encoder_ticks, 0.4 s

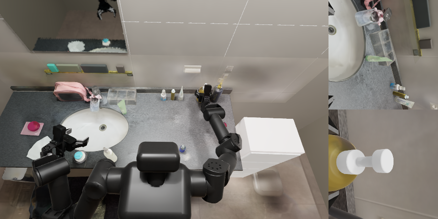R joints -46 -33 47 -61 -61 16 -21, 706 -314 93, 88 -6 -46, -7 -100 0, 82. L joints 33 26 75 -153 24 72 -69, 255 426 298, 75 -31 -58, -39 -92 -1, 107. Camera -96 -19 1235, 48 0 -87, 3 -100 2
1527,1672,2578,1352,1358,2231,1814,82,2421,2341,2898,305,2326,2870,1265,107

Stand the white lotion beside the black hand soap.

1572,1606,2562,1215,1315,2265,1751,85,2421,2341,2898,305,2326,2870,1265,107
